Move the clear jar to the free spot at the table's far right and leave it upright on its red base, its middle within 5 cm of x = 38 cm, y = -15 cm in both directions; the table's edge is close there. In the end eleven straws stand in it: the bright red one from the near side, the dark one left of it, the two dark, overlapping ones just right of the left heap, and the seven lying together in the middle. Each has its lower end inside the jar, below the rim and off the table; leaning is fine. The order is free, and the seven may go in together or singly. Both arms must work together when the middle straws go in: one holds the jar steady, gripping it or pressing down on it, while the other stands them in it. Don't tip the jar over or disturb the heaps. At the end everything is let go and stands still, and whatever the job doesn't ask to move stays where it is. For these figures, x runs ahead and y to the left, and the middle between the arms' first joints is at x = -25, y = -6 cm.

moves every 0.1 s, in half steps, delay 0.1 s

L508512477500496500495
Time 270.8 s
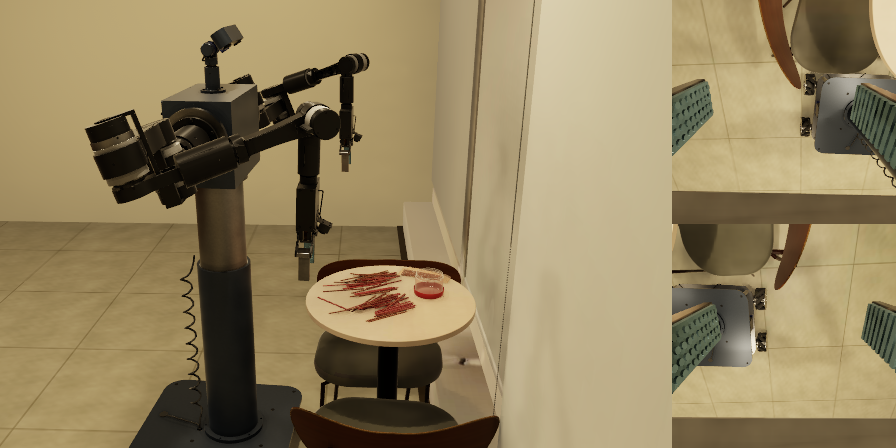C520 R483657589496600499493499400086 L507657806500600501491501400086

L514526454498492500495
L521540428498490500491
L527550407500486502494
L530554397500486502490
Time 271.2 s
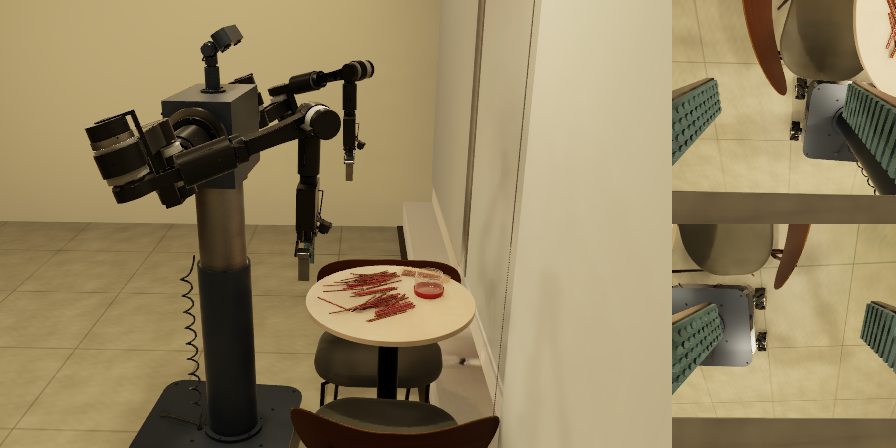C520 R483657589496600499493499400086 L512664790500600501500501400075

L530556395498486500494
L530558395498486500489
L530558395500486502494
L529558393500484502490
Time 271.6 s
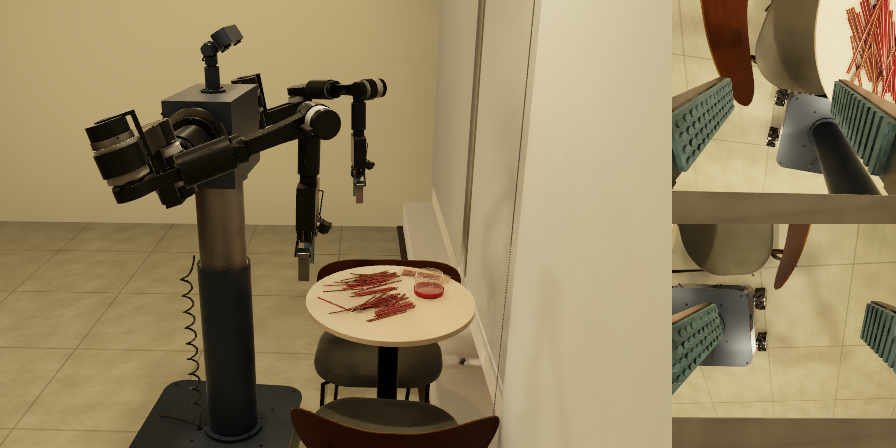C520 R483657589496600499493499400086 L519676768500600501512501401061

L529558393498484500494
L530556395498486500489
L530558395500486502494
L527558393500484502490
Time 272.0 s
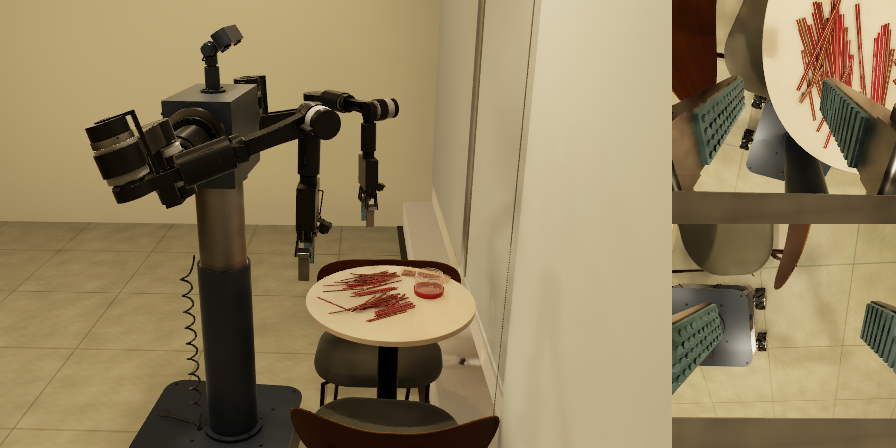C520 R483657589496600499493499400086 L526688745500600500524500403048

L527556393498484500494
L528562401498486500491
L527568407500488502500
L522574423500490502495
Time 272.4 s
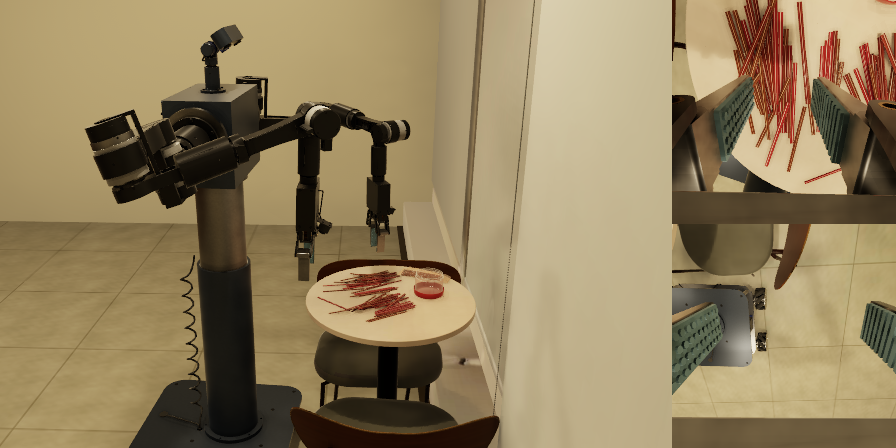C520 R483657589496600499493499400086 L533700723500600500534500406037

L518580436498492502500
L514568460
L508556479
L503530492
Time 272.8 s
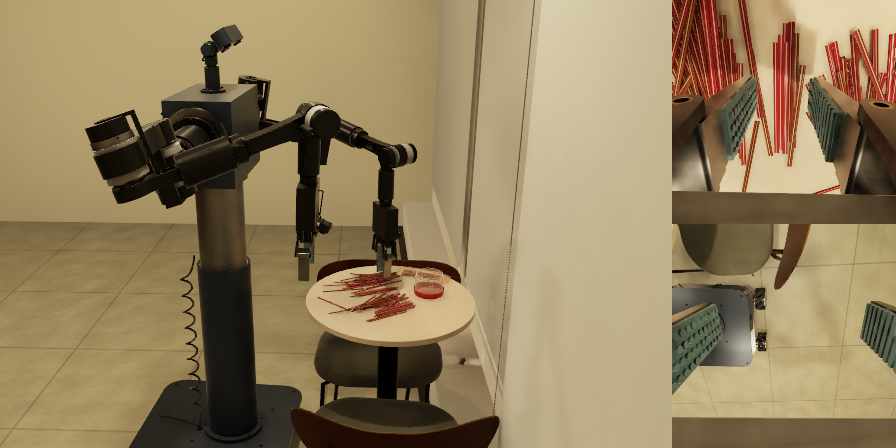C520 R483657589496600499493499400086 L536714713500600500537500407036

L500510500
L500506502
L500504504
L500504504
L502504504
L502502502
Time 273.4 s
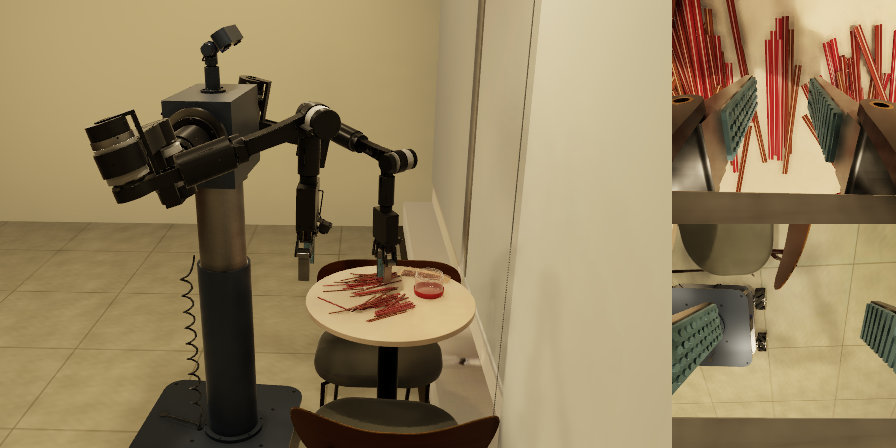C520 R483657589496600499493499400086 L536715713500600499537500407036

L500502502
hold
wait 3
L504510502
L510522501
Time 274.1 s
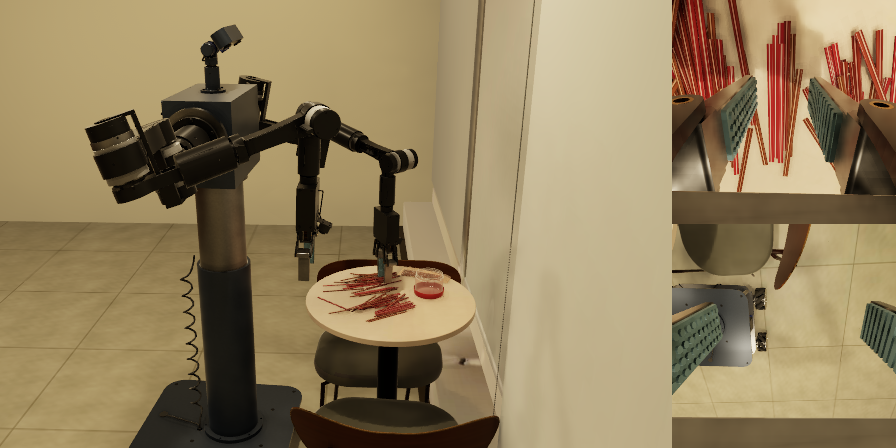C520 R483657589496600499493499400086 L536716713500600499538500407036

L512526501
L510526501500498500500
L508524501
L506524501
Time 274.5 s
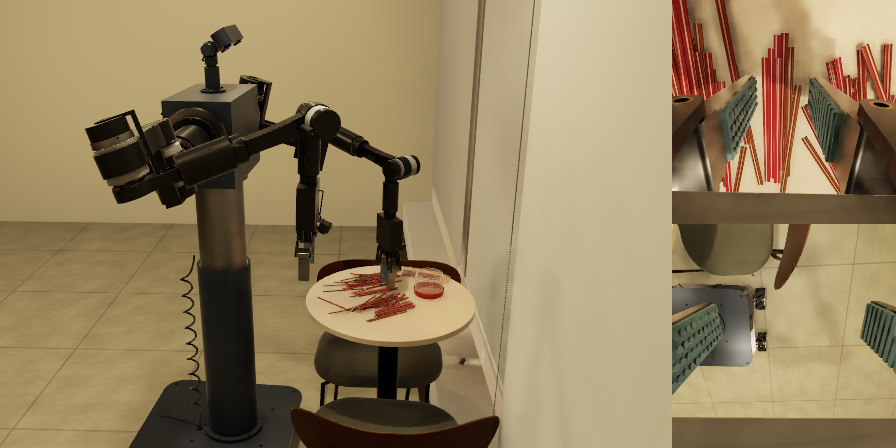C520 R483657589496600499493499400086 L539722714500600499538499408036

L504516502
L500508500
L500504500
L500504500
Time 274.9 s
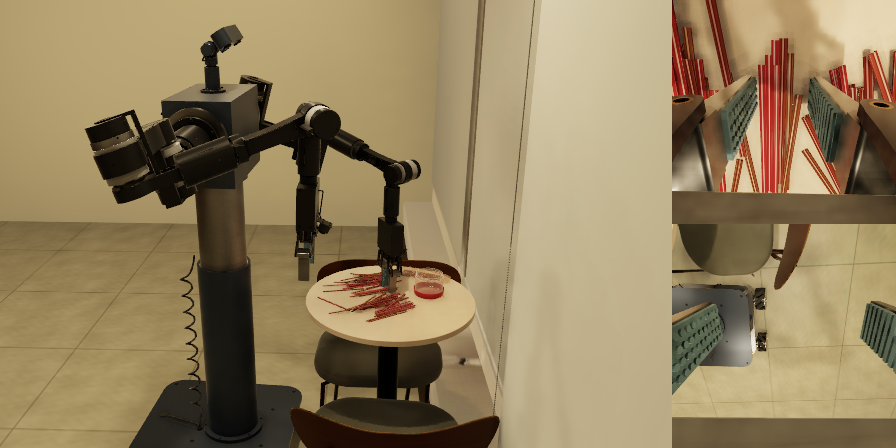C520 R483657589496600499493499400086 L539724714499600499538499408036

hold
hold
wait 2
L500502500502498500500
hold
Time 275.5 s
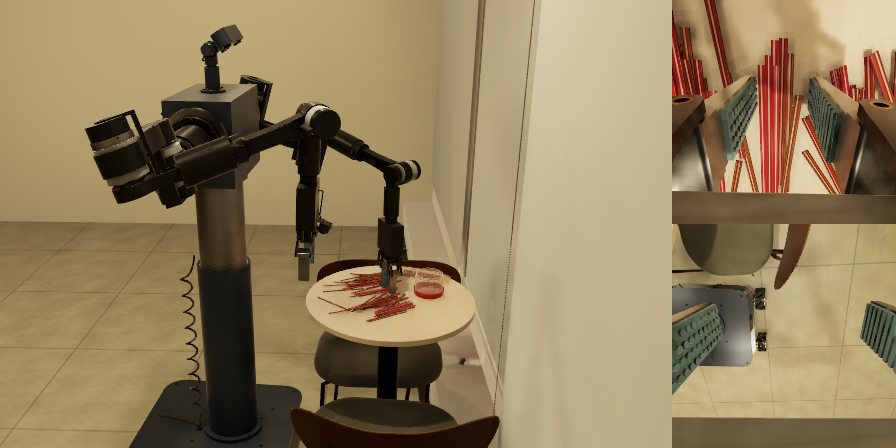C520 R483657589496600499493499400086 L540724714500600500539500408036

hold
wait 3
L500502500
L500504500
hold
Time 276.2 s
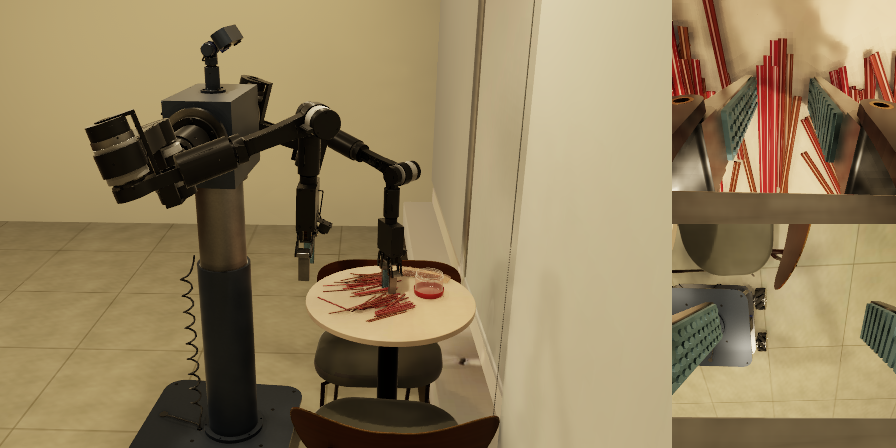C520 R483657589496600499493499400086 L539725714500600500539500408036

hold
hold
hold
L500498500500500500495
L500498500500500500495
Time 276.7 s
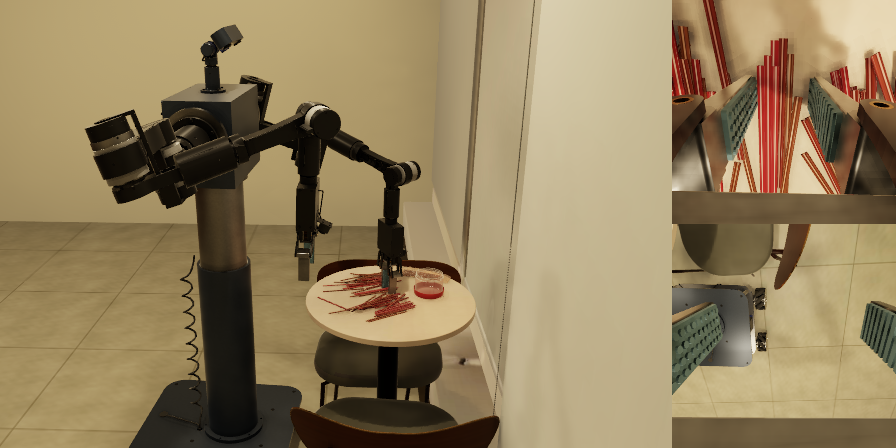C520 R483657589496600499493499400086 L540725713500600500539500408034

L500500500500500500494
L500498500500500500494
L500498500500500500495
L500500500500500500494
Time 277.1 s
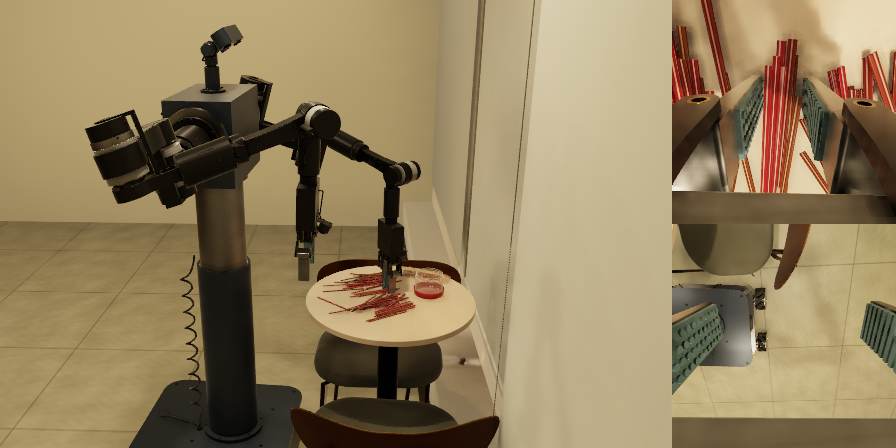C520 R483657589496600499493499400086 L540724713500600500539500408024

L500500500500500500494
L500500500500500500495
L500500500500500500494
L500500500500500500494
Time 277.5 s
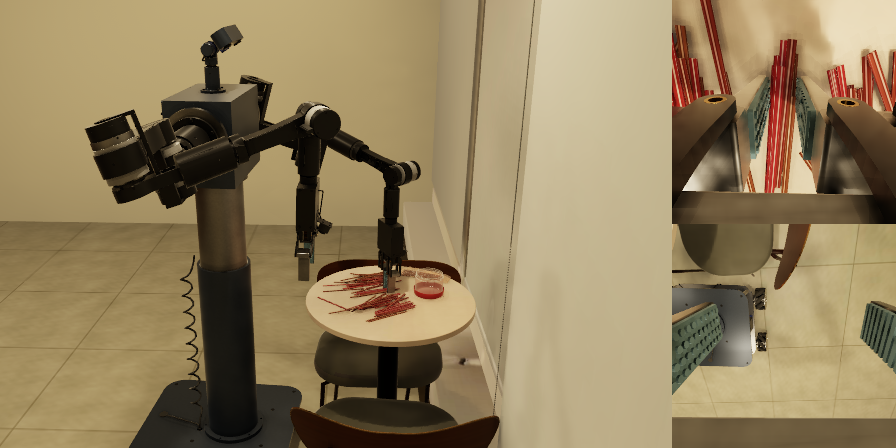C520 R483657589496600499493499400086 L539724713500600500539500408018

L500500500500500500495
L500500500500500500495
L500500500500500500495
L500500500500500500495
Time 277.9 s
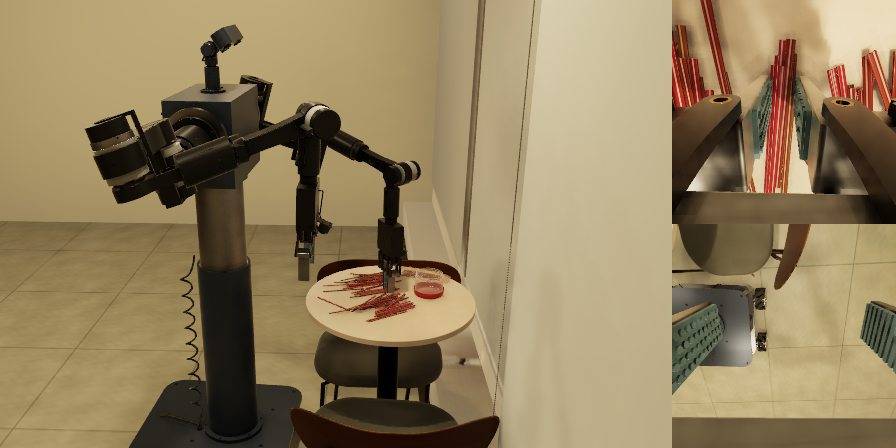C520 R483657589496600499493499400086 L539724713500600500539500408015

L500500500500500500507
hold
hold
hold
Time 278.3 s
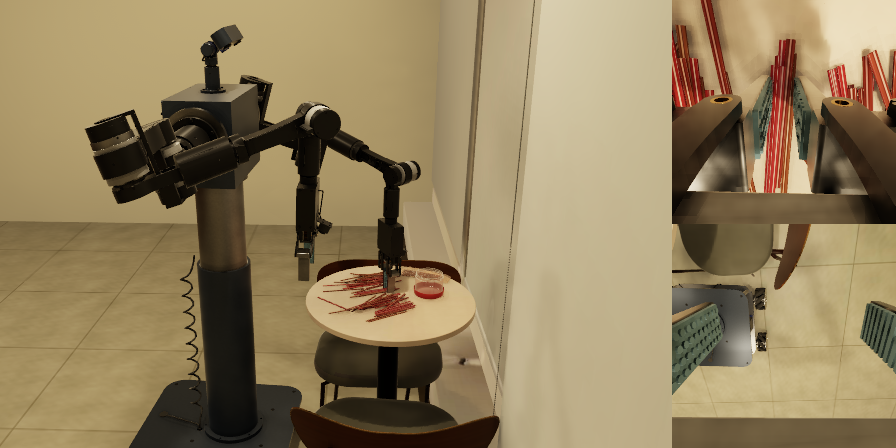C520 R483657589496600499493499400086 L539724713500600500539500408015

R518508522504496496500 L500500500500500500490
R537516545505492491500
R556524573507488485495
R572530595510486481495
R576534601512484479493 L500486500
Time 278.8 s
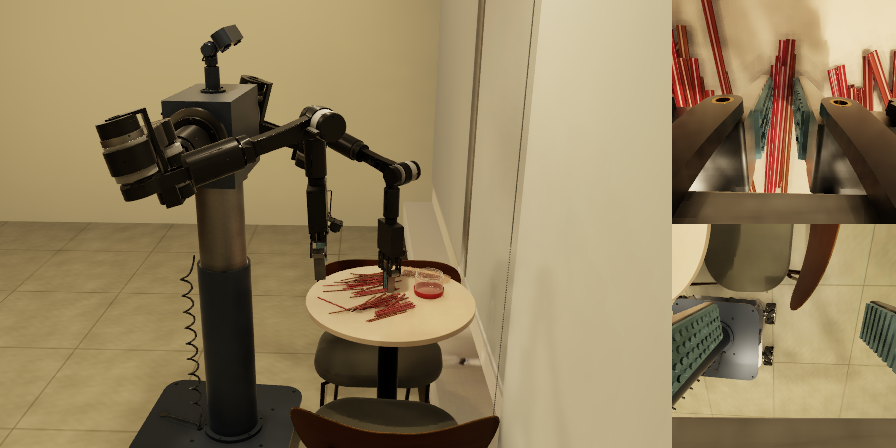C520 R496661603508600505501505400081 L539724713500600500539500408014

R576534601510484477500 L500474500
R576534601508484479500 L504458502
R577536603508484479500 L508444503500500498490
R577536603508484477493 L515438507500502496490
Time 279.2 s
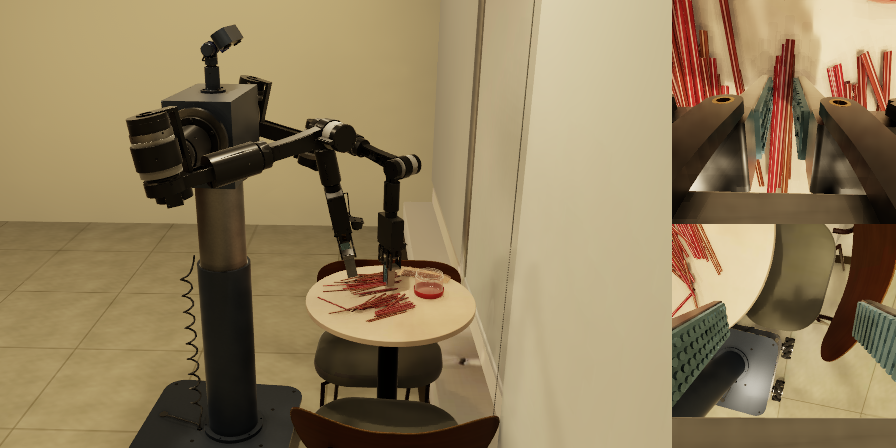C520 R513669625523596514514511402079 L540717714500600501539501408014

R575534603508484477493 L519438510502504496490
R577534603508486477493 L528436515501504494490
R577536603506484477500 L534436519501506494490
R575536603506484475500 L536438521501506494490
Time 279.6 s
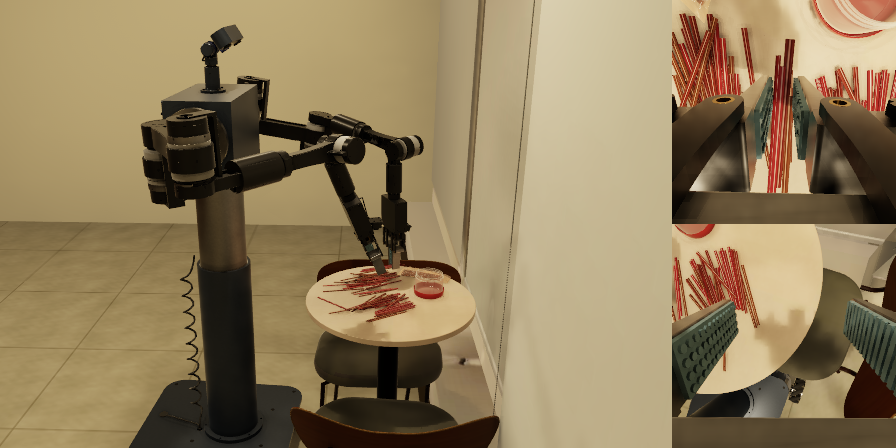C520 R531676647538590522528512405070 L545703718504600502535500406014

R575534605506486475500 L532438519501506494490
R575534605504486476494 L526450516501504494490
R575536605504486476494 L521462510502502496490
R575536605504486476493 L511482505
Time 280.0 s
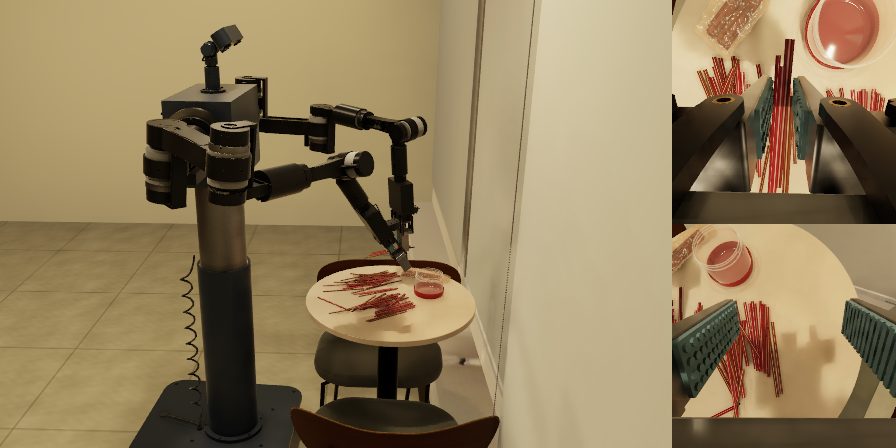C520 R549683669552580530539508408062 L551692721508600503533500405013

R575534605504486476500 L502496502
R573538603504488476500
R570542600502490476500
R562556582500492484500
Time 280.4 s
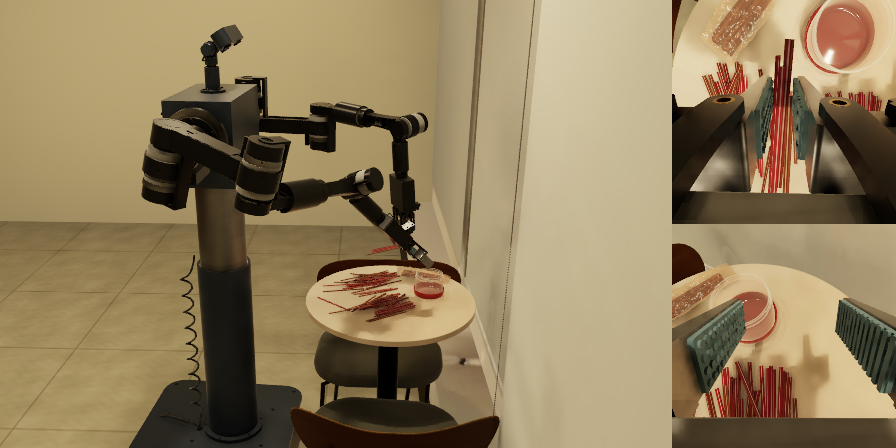C520 R566691690564568536548502412061 L552691721509600503532500405013

R555566569501494490500
R541560546501496494500
R527554525
R512528515
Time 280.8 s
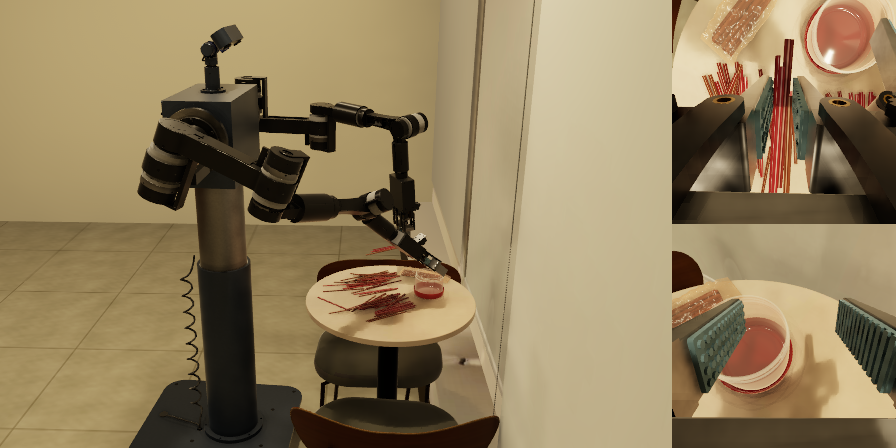C520 R576704699566565538550500413061 L552691721509600503532500405013

R501506506
hold
hold
hold
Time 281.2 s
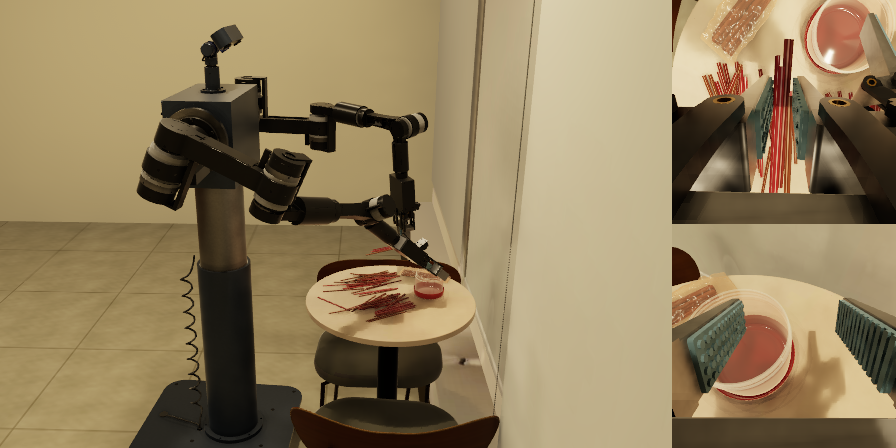C520 R576705700566565538550500413061 L552691721509600503532500405013

R500508502500500500495
R500514502500500500495
R500520504500500500491
R501528506500500500491
R501528506500500500491
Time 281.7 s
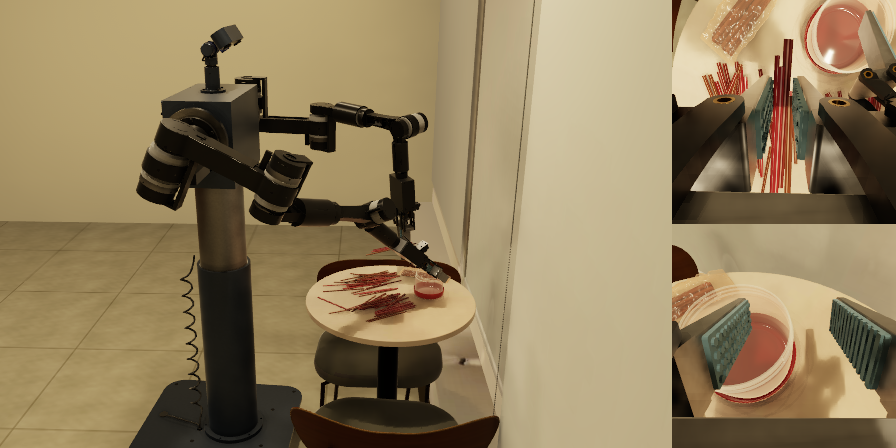C520 R576709701566565538550500413047 L552691721509600503532500405013

R502524504500500500491
R502514502500500500491
R500504502500500500491
R498500502500500500491
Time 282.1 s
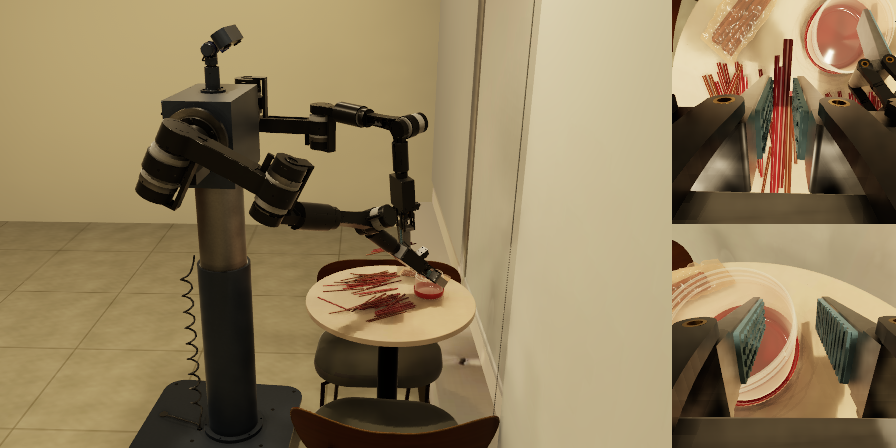C520 R577712701566565538550500413034 L552691721509600503532500405013

R500498500500500500491
R500500500500500500491
R500500500500500500491
R500500500500500500495
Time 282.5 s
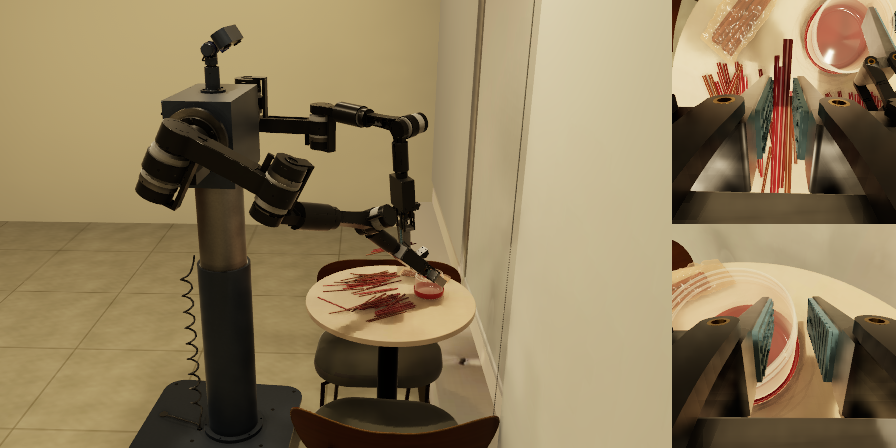C520 R577712701566564538550500413018 L552691721509600503532500405013

R500500500500500500492
R500500500500500500494
R500500500500500500494
R500500500500500500495
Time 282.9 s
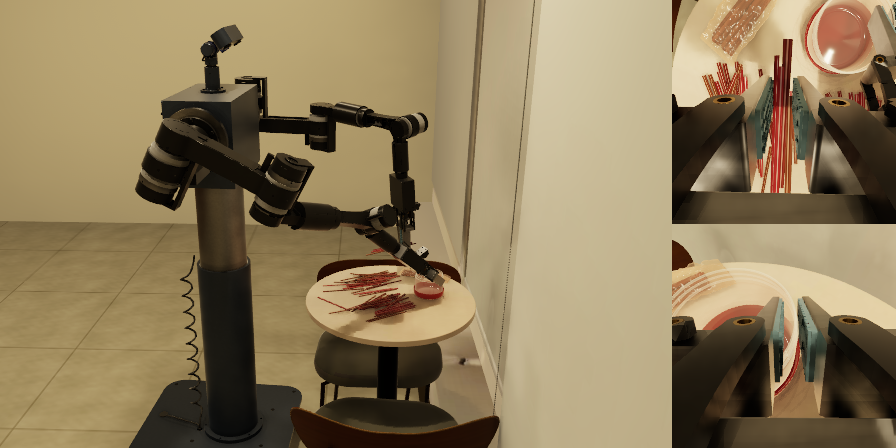C520 R577712701566564538550500413009 L552691721509600503532500405013

R500500500500500500495
R500500500500500500495
R500500500500500500506
hold
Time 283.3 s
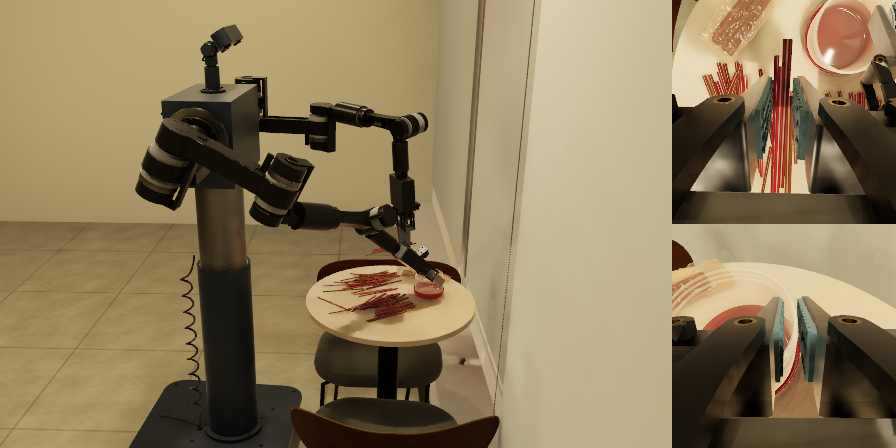C520 R577712701566564538550500413009 L552691721509600503532500405013

R500486500
R500474500
R500468500
R502468498
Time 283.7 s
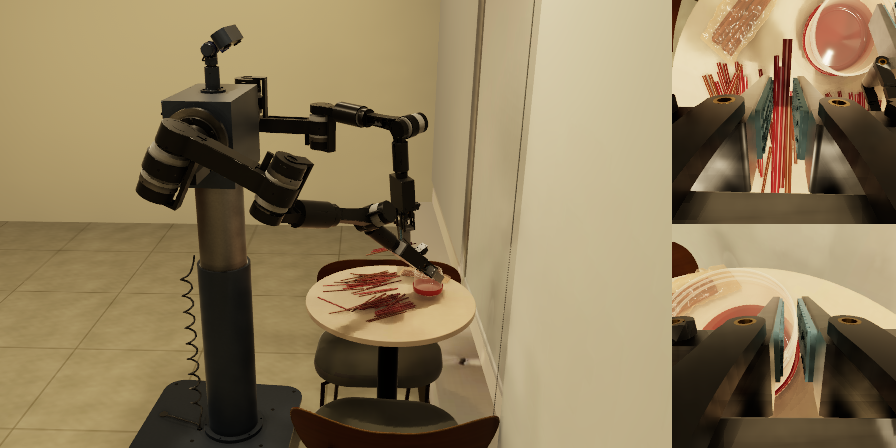C520 R576708702566565538550500414009 L552691721509600503532500405013

R502482500
R500496500
hold
hold
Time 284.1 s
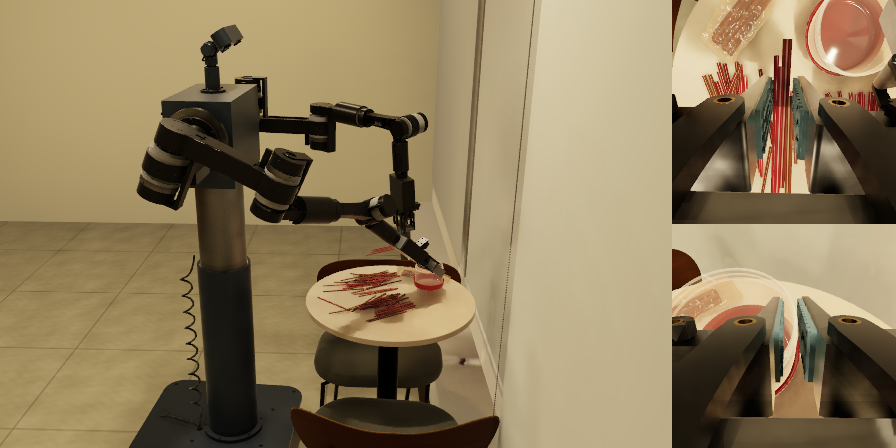C520 R576705702566564538550500414009 L552691721509600503532500405013

hold
L514498501500506496490
L526496499501510494490
R488500505500498500500 L532496501501512494490
R475500511500496500500 L534496501501514492490
R459500516500492500500 L534494501501514492490
